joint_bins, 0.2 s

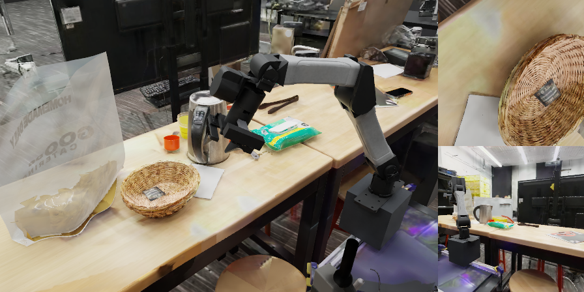R joints 59 122 128 -70 3 -85, 302 403 198, 28 35 -89, 53 72 45, 61. Camera -287 938 679, 63 -58 -52, -68 -73 0

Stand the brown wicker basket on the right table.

128 129 127 130 128 128 208
